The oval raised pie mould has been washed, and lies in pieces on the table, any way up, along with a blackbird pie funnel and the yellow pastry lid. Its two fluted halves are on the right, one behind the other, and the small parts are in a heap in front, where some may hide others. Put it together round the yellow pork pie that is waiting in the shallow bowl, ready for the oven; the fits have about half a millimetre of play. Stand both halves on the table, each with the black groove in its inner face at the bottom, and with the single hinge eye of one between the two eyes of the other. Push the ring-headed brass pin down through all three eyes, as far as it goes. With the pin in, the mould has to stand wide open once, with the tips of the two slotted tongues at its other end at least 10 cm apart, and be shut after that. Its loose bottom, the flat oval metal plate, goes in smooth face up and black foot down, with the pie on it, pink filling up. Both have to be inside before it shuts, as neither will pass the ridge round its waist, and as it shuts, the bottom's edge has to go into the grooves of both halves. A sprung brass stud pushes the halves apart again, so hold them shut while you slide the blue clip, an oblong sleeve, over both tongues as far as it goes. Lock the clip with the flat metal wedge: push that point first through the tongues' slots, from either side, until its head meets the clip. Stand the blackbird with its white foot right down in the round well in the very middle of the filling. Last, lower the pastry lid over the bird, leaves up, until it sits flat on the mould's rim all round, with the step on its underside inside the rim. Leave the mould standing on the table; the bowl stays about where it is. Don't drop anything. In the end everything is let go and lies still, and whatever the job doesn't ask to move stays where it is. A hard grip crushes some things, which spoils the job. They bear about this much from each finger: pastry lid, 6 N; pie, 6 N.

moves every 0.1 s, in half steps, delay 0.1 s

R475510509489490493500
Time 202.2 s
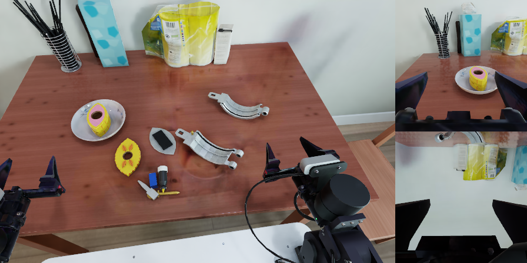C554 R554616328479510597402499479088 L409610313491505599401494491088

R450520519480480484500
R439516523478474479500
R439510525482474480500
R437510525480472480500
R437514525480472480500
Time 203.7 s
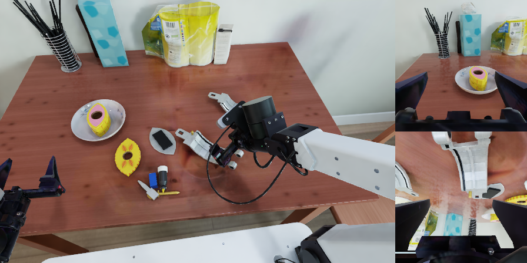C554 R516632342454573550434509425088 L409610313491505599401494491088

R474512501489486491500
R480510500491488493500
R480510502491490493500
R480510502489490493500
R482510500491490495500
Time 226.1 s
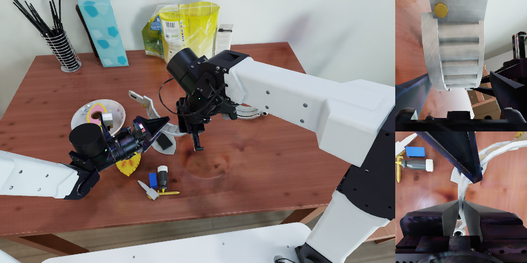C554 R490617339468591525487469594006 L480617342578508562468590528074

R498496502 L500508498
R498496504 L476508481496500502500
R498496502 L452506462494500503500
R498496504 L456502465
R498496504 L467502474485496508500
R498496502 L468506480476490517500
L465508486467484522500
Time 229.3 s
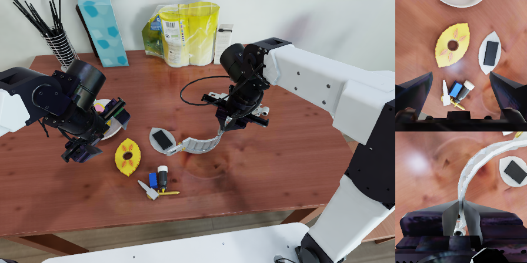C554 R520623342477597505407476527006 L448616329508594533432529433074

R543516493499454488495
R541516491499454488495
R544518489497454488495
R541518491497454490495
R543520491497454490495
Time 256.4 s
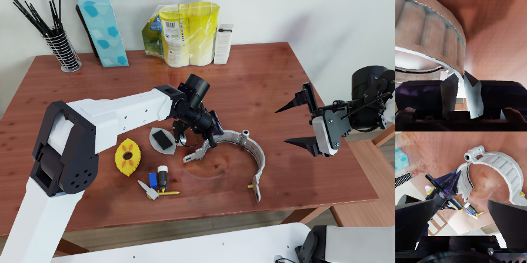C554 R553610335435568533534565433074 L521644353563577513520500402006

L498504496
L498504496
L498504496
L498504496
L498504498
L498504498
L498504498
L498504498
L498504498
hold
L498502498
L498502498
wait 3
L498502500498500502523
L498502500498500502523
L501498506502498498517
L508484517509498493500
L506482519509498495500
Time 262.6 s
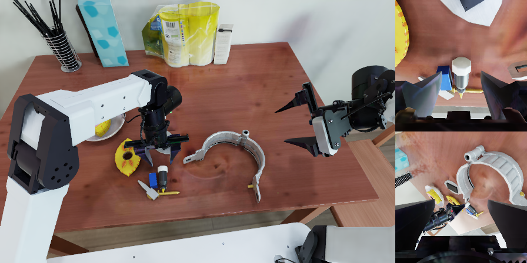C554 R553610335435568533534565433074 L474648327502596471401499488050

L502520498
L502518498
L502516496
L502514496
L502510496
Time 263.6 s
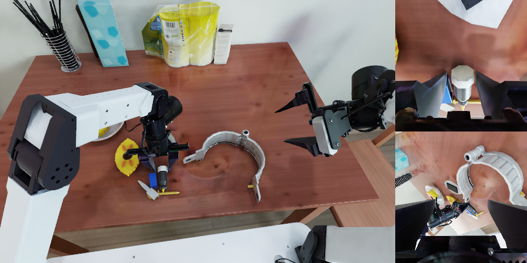C554 R553610335435568533534565433074 L474654326502596472401499490028

L502500498500500498473
L502500500498500500474
L502500498498500500474
L502500498
L498504496
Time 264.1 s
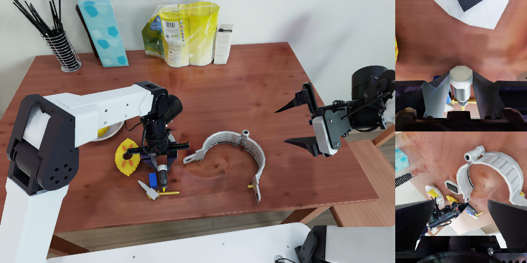C554 R553610335435568533534565433074 L474654327503596472401500490028

hold
hold
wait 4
L500476500
L500454500
L492440495500494500490
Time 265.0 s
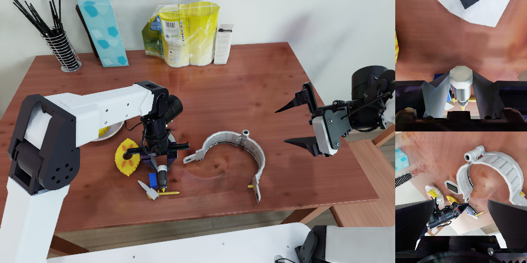C554 R553610335435568533534565433074 L474651326502596471401499490028

L483434490500488498490
L464456480500474500490
L451480474500464500490
L447496474502460500490
L450498480504458498490
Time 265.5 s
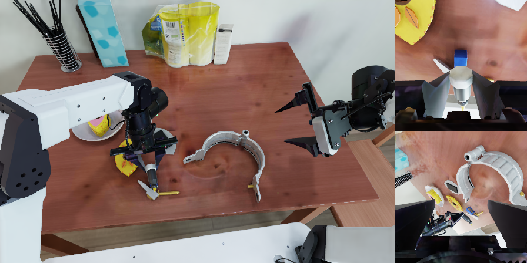C554 R553610335435568533534565433074 L465643320507595470404498471028

L450496480504458498490
L450496480504458498490
L448496478504458500490
L450496478504458500490
L471496489504474500490
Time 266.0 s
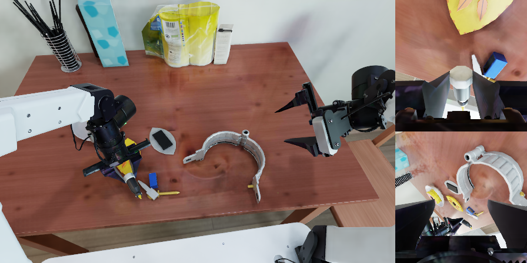C554 R553610335435568533534565433074 L452643313516595474419497441028

L477504493504478498490
L475510491504478498490
L475508493504480500490
L488512501504490500490
L497518506
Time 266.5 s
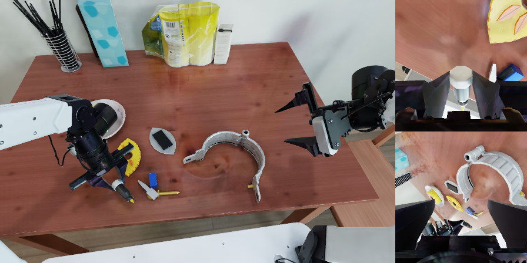C554 R553610335435568533534565433074 L447646310519595477428497430028

L499518506
L500518504
L500516504
L500514504
L500514504
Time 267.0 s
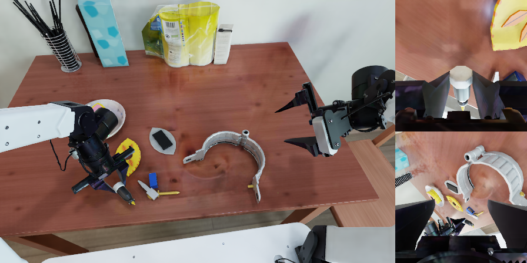C554 R553610335435568533534565433074 L447650310519595477429498430028

L500512504
L500508504
L500502504
L500500504
hold
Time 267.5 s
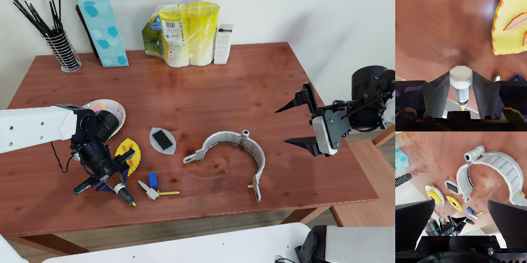C554 R553610335435568533534565433074 L447651311519596478429498430028

hold
hold
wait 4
L500504502
L500508504502500498490
L500510504
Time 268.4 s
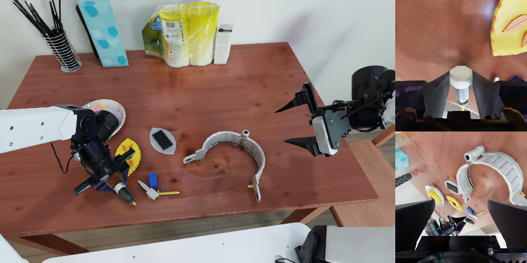C554 R553610335435568533534565433074 L447652311520596479429499430028

L500512502
L500512500
L500512498
L500508498
L502506498
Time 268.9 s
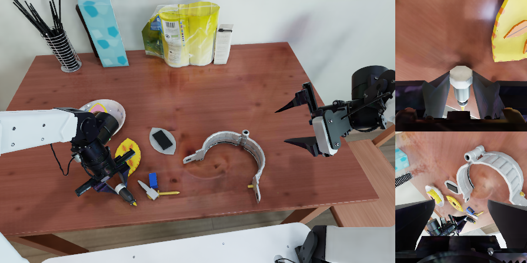C554 R553610335435568533534565433074 L446654311520596479429500429028

L502502500
hold
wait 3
L500502498500500500524
L500502498500500500524
L500502498500500500520
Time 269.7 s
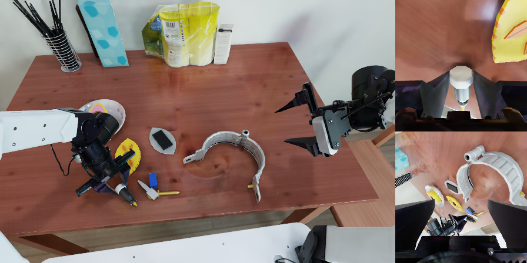C554 R553610335435568533534565433074 L446654311520596479429499429047

hold
hold
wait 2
L495474506
L489450511
L509436507503498510500
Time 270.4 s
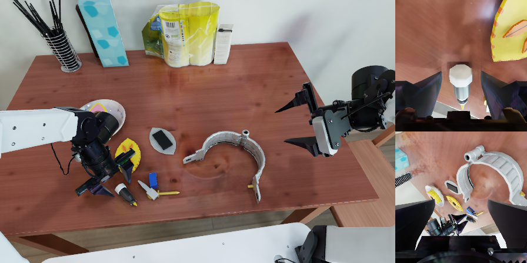C554 R553610335435568533534565433074 L446651313521596480429500429050

L530436497506498519500
L556456488509494523492
L560476485513490524492
L556490486516488522495
L533492496513490513500
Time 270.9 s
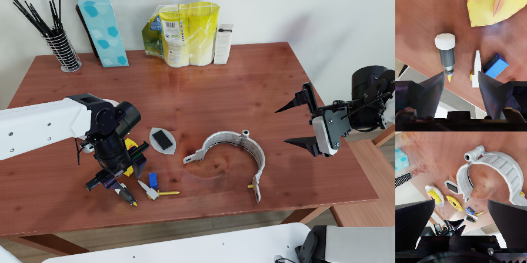C554 R553610335435568533534565433074 L459642310506599487430495429043

L524500499511492507500
L524506499511492507500
L527506495511494505500
L523506496509494505500
L514506500508494505500
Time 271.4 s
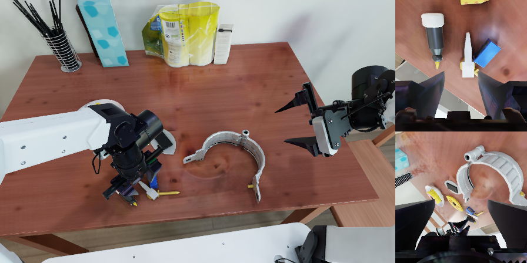C554 R553610335435568533534565433074 L466643308503600495433498426043

L512506501508496505500
L510506501508496505500
L510506499506496505500
L510506499506496505500
L508504501506498505500
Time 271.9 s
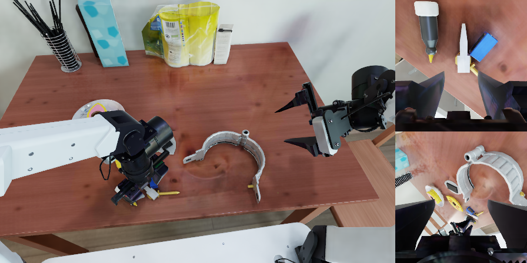C554 R553610335435568533534565433074 L469644307500600498435499424043

L504502502506498503500
L500500504
L498500504
L498498504
L498498504
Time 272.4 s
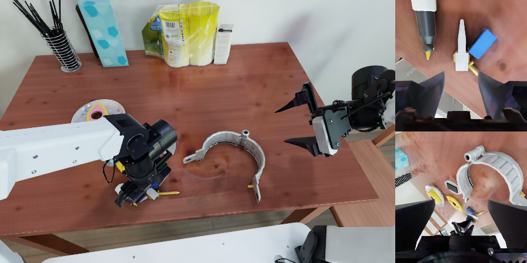C554 R553610335435568533534565433074 L470645307500600500435500424043

L498498504
L498498504
hold
hold
hold
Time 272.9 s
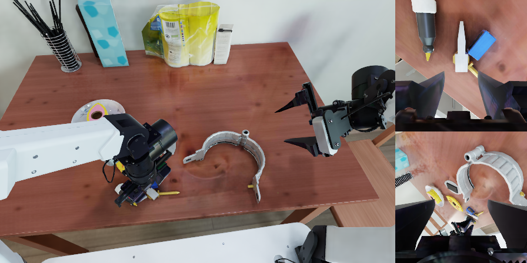C554 R553610335435568533534565433074 L470644307499600501435500424043

hold
L498514502
L496526502
L498528504
L500524504
L500522502
L500522500
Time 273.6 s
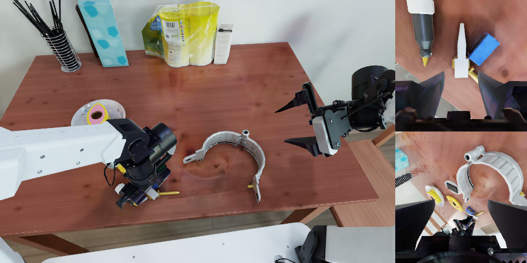C554 R553610335435568533534565433074 L469649308499600501436500423043

L500520502
L502516502
L500514502
L500516500
L500512500498500500460
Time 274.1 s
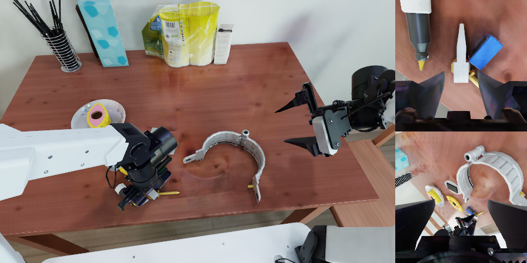C554 R553610335435568533534565433074 L469652308499600501436500423043

L500508500498500500460
L500504500500500500472
L500504498500502500482
L500502498500502500482
L500502500500502500482
L500502500
L502502500
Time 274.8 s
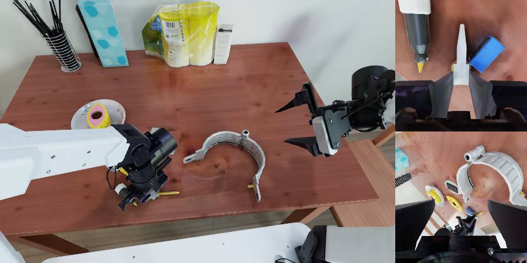C554 R553610335435568533534565433074 L469653308499600501436500423019

L502502498
L500502498
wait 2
L495482493
L489460489
L492444499
L499438510
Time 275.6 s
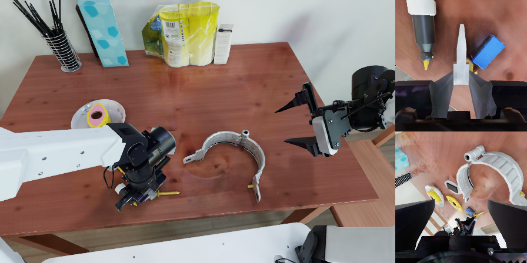C554 R553610335435568533534565433074 L468648307499600501435501424019

L517462532
L531484550498498500490
L536500556
L533506550
L528510541
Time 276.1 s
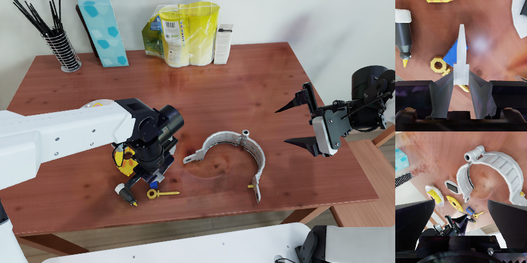C554 R553610335435568533534565433074 L475644319500600502436501423019

L522512533498498502490
L516508522
L507512511
L500518502
L498520502
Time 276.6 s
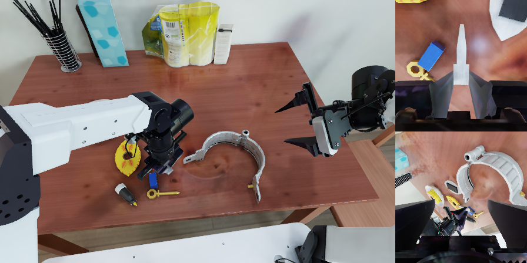C554 R553610335435568533534565433074 L479647324499600501436500423019

L500518502
L500516504
L500514502
L500514502
L500512502
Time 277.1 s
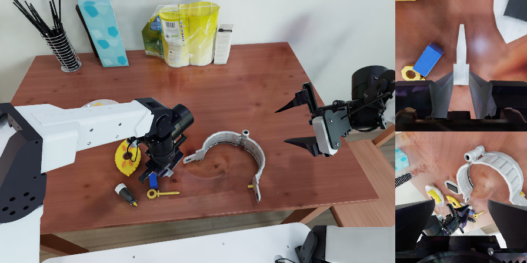C554 R553610335435568533534565433074 L479651324499600501436500423019

L500508502
hold
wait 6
L500504500
L500508502
L502510502
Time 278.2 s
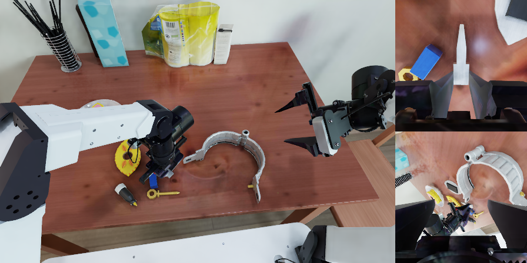C554 R553610335435568533534565433074 L479653324499600501436500423019

L502512502
L502512500
L500512500
L502506500
hold
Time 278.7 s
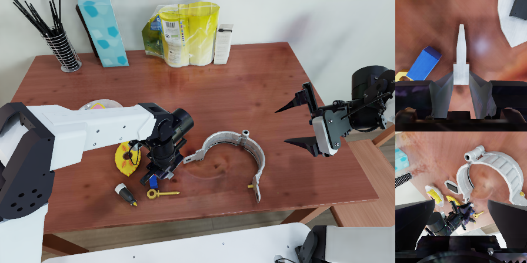C554 R553610335435568533534565433074 L478655324499600501436500423019

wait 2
L500502500500500500524
L498502498500500500524
L498500498500500500519
hold
L500472500
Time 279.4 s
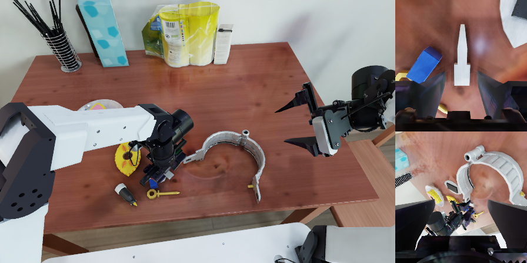C554 R553610335435568533534565433074 L478656324499600501436499423042

L500446500
L499444492500490500500
L496456483500480500500
L495478473498468502500
L493490471500462500500
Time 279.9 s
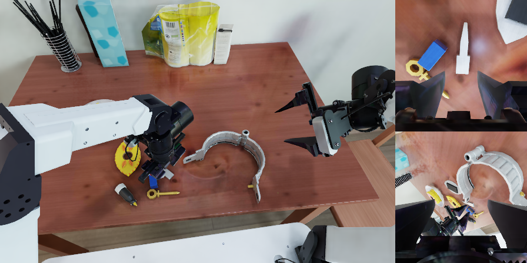C554 R553610335435568533534565433074 L478647322499600501445500417042

L493496469500458500489
L497494473500456498489
L499494474502456498493
L499494472502458498500
L499494474500460498500
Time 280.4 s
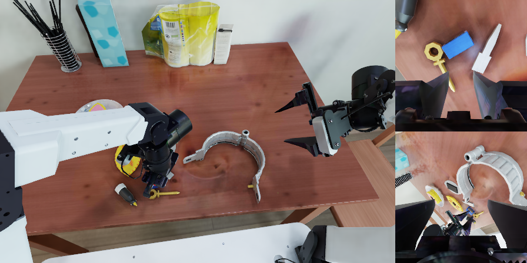C554 R553610335435568533534565433074 L477647315498600500474500404031

L498494480500466498500
L498494484500470498500
L500494482500474498500
L500496482500474498500
L500496482500476498500
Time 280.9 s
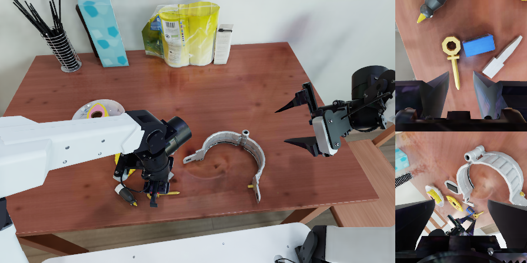C554 R553610335435568533534565433074 L477647310498600500497500400031

L500494486500480498500
L501494492500488498500
L500494496
L500496496
L500494496
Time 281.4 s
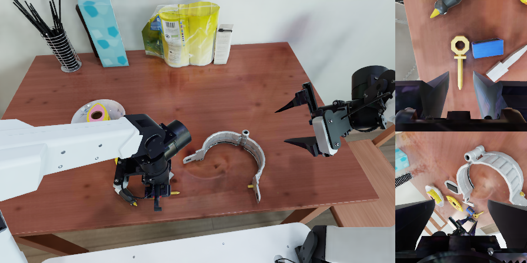C554 R553610335435568533534565433074 L477647309499600500506501400031

L500494496
L500496496
hold
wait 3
L500514500
L500526500
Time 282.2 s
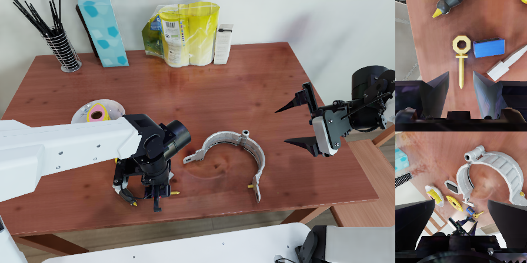C554 R553610335435568533534565433074 L477647308499600500506500400031

L504528502500502500500
L504526502
L504522502
L502520502
L502520502
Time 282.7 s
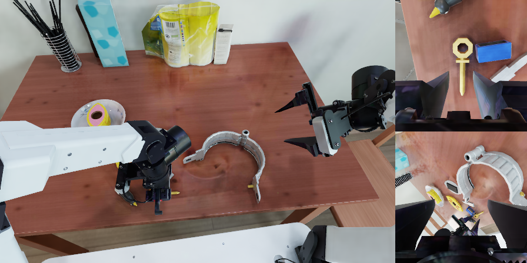C554 R553610335435568533534565433074 L477652308499600500506500400031

L502516502
L502516502
L502516502
L502514502500500500470
L502508502500500500470
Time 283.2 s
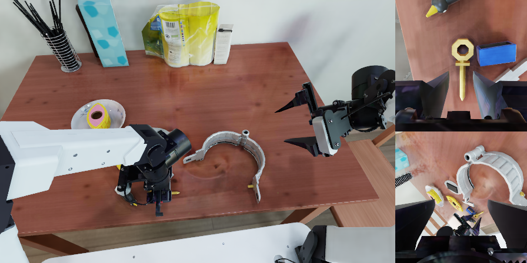C554 R553610335435568533534565433074 L477655308499600500506500400017

L502506502500500500484
L500506502500500502494
L500504502500500502494
L500504502500502500494
L500504502
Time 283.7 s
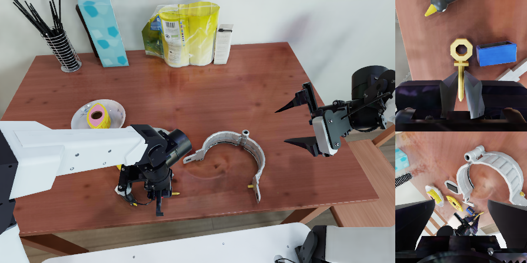C554 R553610335435568533534565433074 L477655308499600500506500400007

L500504502
L500504500
L500504500
L500504500
L500504500
L500504500
L500504500
L492480495
L485454488
L479438490504508504494
L479438494505514509494
L479458504510526515494
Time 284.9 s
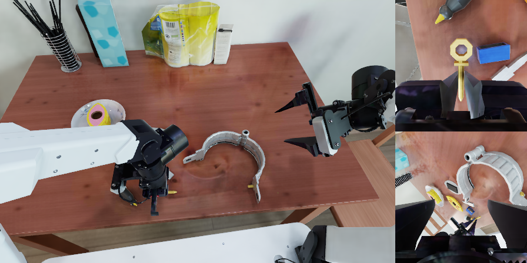C554 R553610335435568533534565433074 L475646307498600502502502400007

L481472512514534518494
L482478518516540518494
L484476520516540518494
L486476521518540518494
L484476520518540518494
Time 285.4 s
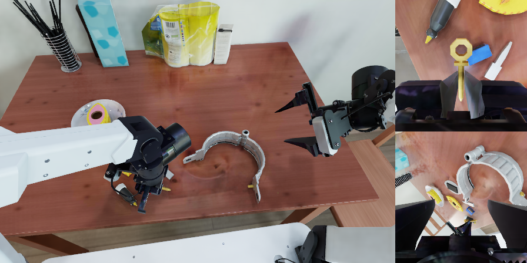C554 R553610335435568533534565433074 L471642310487598514473510404007

L483476522518540520494
L485478525518540518494
L487478523518542518494
L487476525518542518494
L489474525520542518494
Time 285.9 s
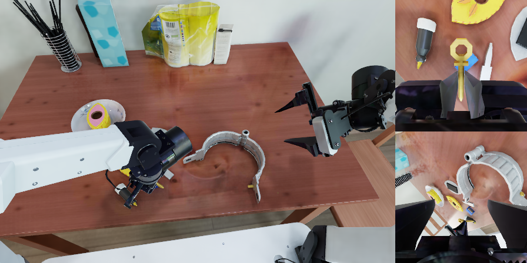C554 R553610335435568533534565433074 L468639314481594530444514419007

L489474525520540518494
L489474525520540518494
L489474527520540518494
L491474527522540519494
L493472527522540519494
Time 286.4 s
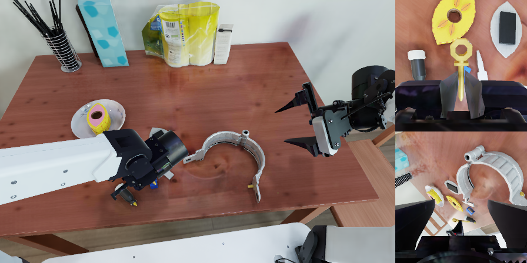C554 R553610335435568533534565433074 L465635318480586546420513442007

L493472527520540516494
L493470529520540516494
L493470529522540517494
L493470529522540519494
L493468529522540519494
